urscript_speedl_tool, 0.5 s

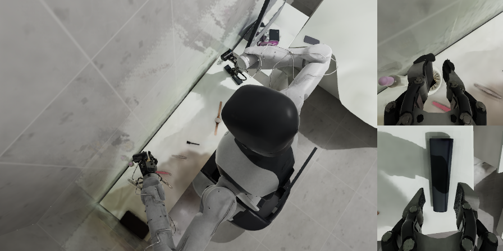R 286 1344 636, -11 98 14, 79 0 62, 52. L -216 1243 125, -24 53 81, 96 0 29, 12. Camera 1383, 0 98 22, 100 0 0

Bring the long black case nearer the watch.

speedl(in_tool([-0.002, 0.000, 0.025, 0.00, 0.00, 0.00]), a=5) # right
rq_move(144) # right
speedl(in_tool([0.000, 0.000, 0.000, 0.00, 0.00, 0.00]), a=5) # left
rq_move(226) # left
